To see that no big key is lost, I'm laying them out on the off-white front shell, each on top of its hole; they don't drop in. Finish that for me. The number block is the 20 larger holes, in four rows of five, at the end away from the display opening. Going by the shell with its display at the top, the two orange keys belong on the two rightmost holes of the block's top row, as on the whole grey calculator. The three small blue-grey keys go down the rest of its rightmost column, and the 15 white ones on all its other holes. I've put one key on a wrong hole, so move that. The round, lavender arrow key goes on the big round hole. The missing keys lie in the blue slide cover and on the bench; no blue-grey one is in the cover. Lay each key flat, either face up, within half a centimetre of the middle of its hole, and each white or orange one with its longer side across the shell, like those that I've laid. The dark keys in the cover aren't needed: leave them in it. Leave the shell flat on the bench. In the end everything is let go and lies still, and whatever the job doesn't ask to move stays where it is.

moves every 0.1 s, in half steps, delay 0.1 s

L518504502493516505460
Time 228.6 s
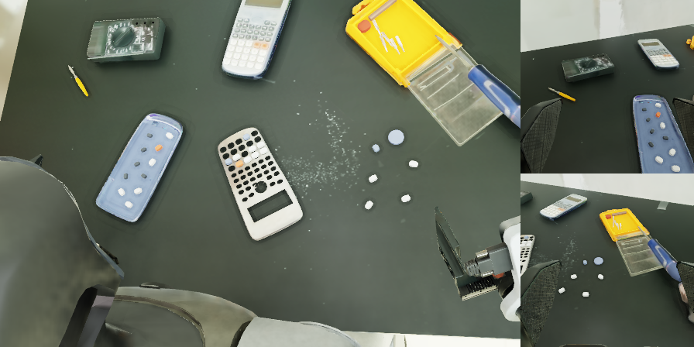C566 R518634290472527592596502529083e499637222 L383635318545526586589498454082e384643248

L535510506483534510460
L559518507474554519460
L576522509470564522472
L592528511468576532484e437428560
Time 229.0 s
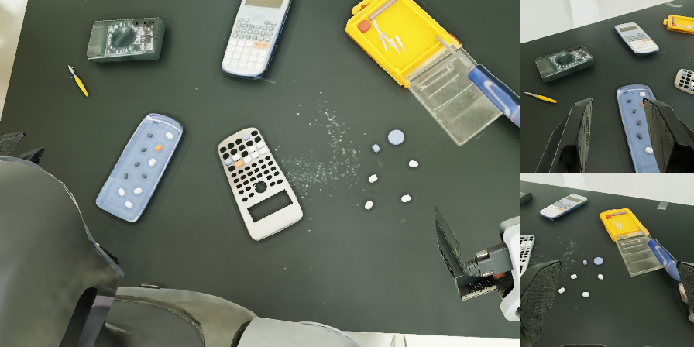C566 R518634290472527592596502529083e499637222 L390636319560538571576500436031e379638252

L600536510466584538495e446416581
L610542509471592544500
L614548508476594547500
L610556509485598558500
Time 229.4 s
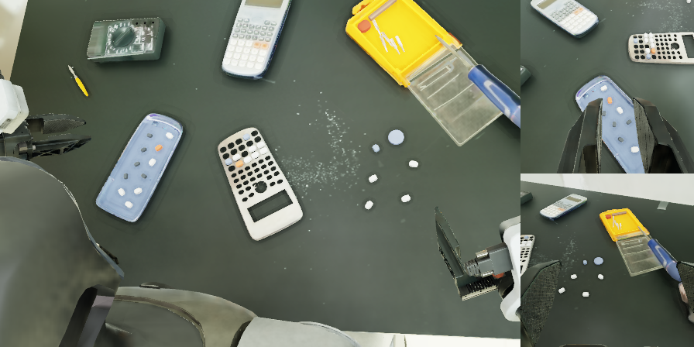C566 R518634290472527592596502529083e499637222 L412640323572566520525502403021e373624271

L604566509490600566500e570448639
L596572510502598568500e592454624
L588574511510596567500
L578574512522592560500
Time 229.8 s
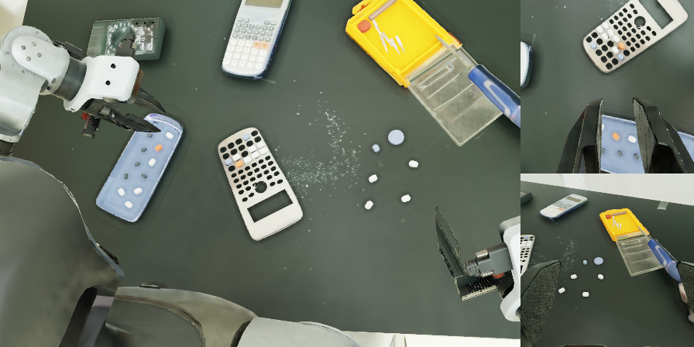C566 R518634290472527592596502529083e499637222 L430648325548586486470502405021e384616292

L571562521531588553500
L555560523535580542500
L552554526538576534500
L528546529537560524500e558482511
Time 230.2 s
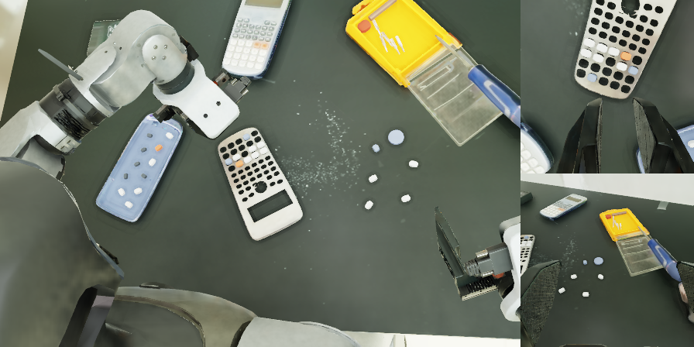C566 R518634290472527592596502529083e499637222 L445663325508599485420498439021e404614302

L519538526532552516500e537482507
L508518517521532507500
L507502509510514501500
L508486513508504499500
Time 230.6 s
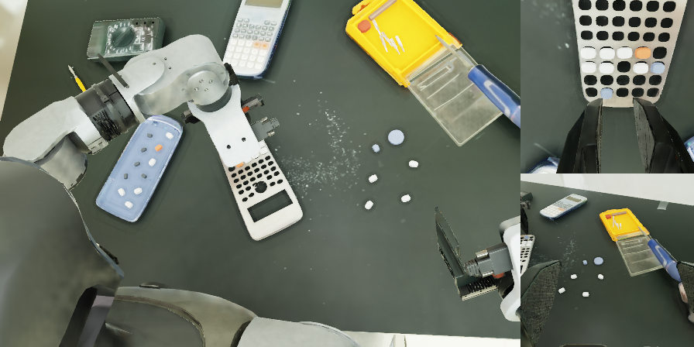C566 R518634290472527592596502529083e499637222 L446669327499600496409497459021e410614303

L510484513
L510484513
L510484513
L507486509
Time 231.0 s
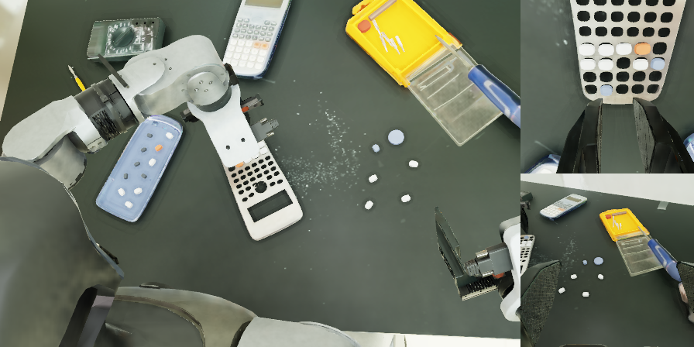C566 R518634290472527592596502529083e499637222 L446669327498600498408497460021e410614303

L507490505
L504494503
hold
hold
